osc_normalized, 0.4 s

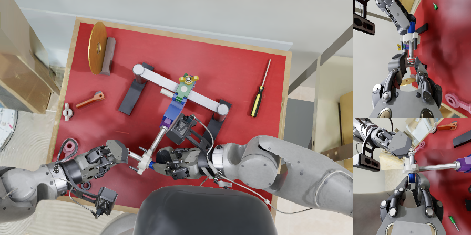R 246 79 172, -11 89 -44, 69 -25 -68, 18. L 258 166 171, 48 -77 -42, -48 16 -86, 18. Camera 179 26 1255, 16 2 -99, 13 -99 0

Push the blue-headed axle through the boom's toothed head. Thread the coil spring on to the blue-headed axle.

[0.000, 0.000, 0.000, 0.000, 0.000, 0.000, 1.00, -0.019, -0.056, -0.003, 0.000, 0.000, 0.000, 1.00]
